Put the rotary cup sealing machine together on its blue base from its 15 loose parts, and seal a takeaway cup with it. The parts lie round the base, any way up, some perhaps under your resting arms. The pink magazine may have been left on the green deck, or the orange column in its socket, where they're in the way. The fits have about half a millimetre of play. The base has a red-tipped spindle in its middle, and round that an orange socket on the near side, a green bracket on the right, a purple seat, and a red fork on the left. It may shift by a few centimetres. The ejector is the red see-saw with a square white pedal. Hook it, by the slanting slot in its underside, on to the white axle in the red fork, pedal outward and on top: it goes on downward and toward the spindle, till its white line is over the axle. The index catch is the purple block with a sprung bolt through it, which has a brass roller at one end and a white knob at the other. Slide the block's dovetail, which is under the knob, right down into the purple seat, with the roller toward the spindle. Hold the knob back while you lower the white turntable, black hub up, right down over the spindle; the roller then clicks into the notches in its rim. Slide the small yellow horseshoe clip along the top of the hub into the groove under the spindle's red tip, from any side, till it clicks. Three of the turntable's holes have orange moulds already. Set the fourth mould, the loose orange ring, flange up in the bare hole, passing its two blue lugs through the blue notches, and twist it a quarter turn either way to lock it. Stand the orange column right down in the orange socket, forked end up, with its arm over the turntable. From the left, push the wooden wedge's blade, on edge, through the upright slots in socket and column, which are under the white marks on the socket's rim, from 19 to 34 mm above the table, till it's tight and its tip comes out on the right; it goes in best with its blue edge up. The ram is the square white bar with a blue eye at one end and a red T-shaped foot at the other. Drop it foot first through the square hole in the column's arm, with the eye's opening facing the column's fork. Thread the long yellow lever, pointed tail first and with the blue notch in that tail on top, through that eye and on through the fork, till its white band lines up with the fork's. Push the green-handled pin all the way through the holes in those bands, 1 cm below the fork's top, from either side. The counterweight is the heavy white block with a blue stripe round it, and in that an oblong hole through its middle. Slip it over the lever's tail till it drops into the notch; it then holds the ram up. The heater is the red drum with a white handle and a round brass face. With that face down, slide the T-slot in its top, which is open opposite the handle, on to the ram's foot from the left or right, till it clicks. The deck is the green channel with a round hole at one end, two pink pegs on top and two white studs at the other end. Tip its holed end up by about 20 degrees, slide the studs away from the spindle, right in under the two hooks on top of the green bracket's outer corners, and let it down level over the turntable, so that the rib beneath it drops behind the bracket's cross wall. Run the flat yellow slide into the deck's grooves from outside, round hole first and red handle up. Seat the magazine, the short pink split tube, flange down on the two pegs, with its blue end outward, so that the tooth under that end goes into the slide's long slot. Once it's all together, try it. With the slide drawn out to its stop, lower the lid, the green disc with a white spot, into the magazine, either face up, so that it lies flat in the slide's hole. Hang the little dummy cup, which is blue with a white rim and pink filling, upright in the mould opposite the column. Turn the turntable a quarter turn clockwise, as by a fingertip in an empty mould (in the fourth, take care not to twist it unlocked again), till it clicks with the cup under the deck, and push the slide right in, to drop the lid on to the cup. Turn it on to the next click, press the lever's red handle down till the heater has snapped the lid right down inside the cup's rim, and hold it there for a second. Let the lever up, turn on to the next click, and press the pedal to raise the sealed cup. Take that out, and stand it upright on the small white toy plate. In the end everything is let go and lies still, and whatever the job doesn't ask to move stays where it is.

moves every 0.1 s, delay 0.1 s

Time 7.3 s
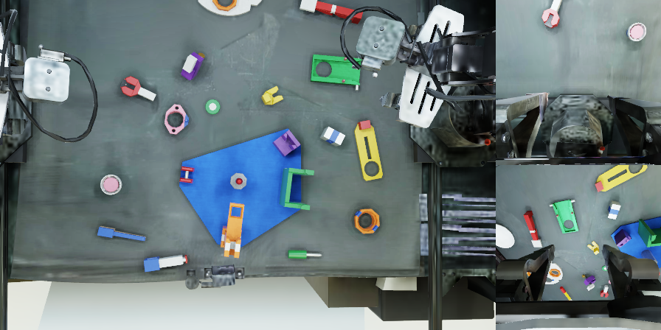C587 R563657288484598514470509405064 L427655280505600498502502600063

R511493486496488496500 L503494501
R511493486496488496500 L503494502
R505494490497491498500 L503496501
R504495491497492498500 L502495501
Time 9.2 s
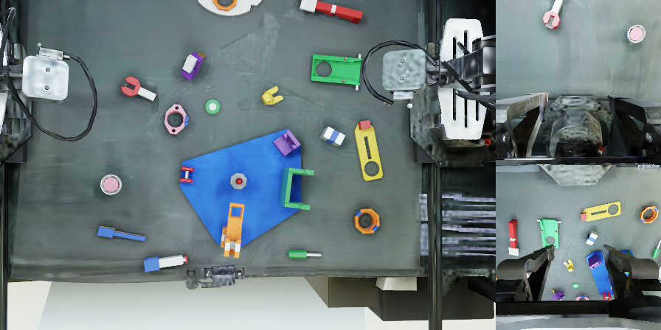C587 R573655281492600501497501400064 L427654280506600498502502600063

R495497497
R495497497
R495497497
R495497497
R487504507500500500495
R478510517500502498495
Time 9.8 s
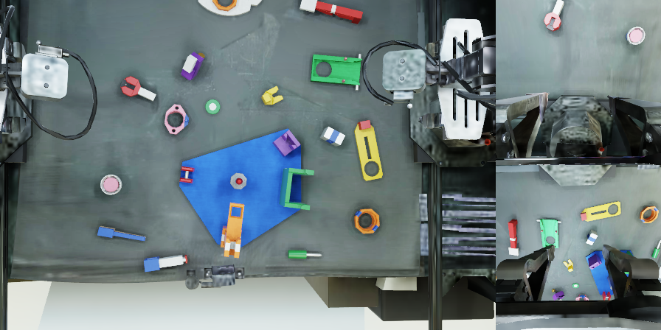C587 R573655281492600501497501400063 L428653281507600498501502600063

R475514523501504498500
R476517527500505497495
R477518529500505498495
R480517529500505498500
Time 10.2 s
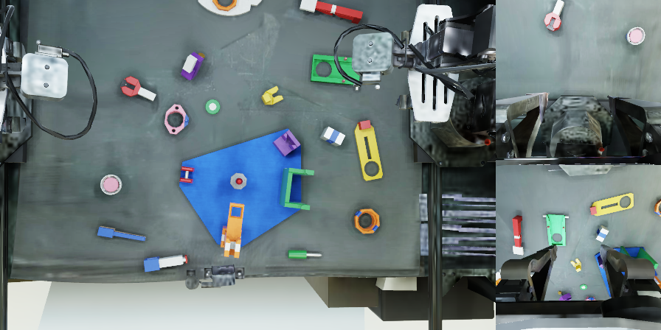C587 R566660289495600502493502400057 L428653281507600498501502600063

R482518530500505498495
R484519531500505498495
R486518531500504498500
R489519532500504499495
